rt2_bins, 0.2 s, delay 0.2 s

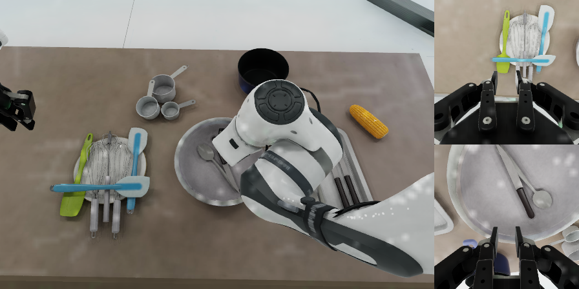R 470 -61 143, 28 7 -96, 7 99 9, 26. L 417 395 311, 0 0 -100, 7 -100 0, 33. Camera 143 -4 790, 45 1 -89, 3 -100 0

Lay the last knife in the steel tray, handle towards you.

0 132 137 111 128 126 136 178 128 128 128 128 128 128 158
